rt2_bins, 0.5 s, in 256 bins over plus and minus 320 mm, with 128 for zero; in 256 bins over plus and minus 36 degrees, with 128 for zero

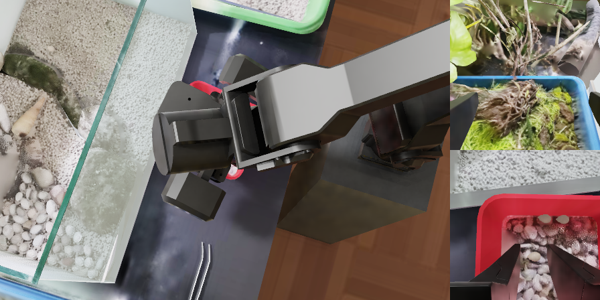R 230 -156 37, 42 -7 -90, -13 -99 1, 20. L 352 228 299, 79 -1 -61, 0 -100 1, 86. Camera 148 -2 762, 6 -20 -98, -95 -30 0

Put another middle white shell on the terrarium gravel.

0 128 128 128 128 128 128 244 128 128 128 128 128 128 0
